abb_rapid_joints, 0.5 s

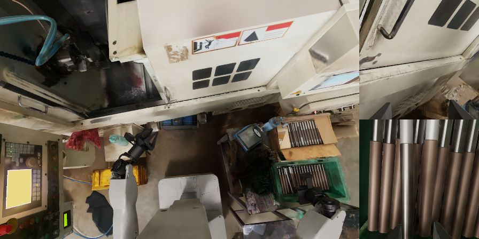R joints 39 -4 -51 114 40 -40 78, 121 -575 126, 23 2 -97, 9 -100 1, 24. L joints -23 5 2 -120 26 32 35, 456 103 300, 71 -70 -11, -56 -65 50, 43. Torso joints -217. Base. Head -10 52. Camera 306 -73 1150, 23 5 -97, -10 -99 -8
T_ROB_R: MoveAbsJ [39.0,-4.2,-51.3,113.8,40.3,-40.0,77.6], vmax, fine, tool0;
T_ROB_R: g_MoveTo 23.6;
T_ROB_L: MoveAbsJ [-22.6,5.1,1.9,-119.9,25.8,31.6,35.0], vmax, fine, tool0;
T_ROB_L: g_MoveTo 42.9;
Set_torso [-217.2];
Set_base [0.0,0.0,0.0];
Set_head [-10.0,52.3];

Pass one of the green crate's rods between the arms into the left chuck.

T_ROB_R: MoveAbsJ [36.3,-1.3,-50.7,111.9,43.0,-37.8,76.7], vmax, fine, tool0;
T_ROB_R: g_MoveTo 23.4;
T_ROB_L: g_MoveTo 43.8;
Set_head [-10.0,52.4];
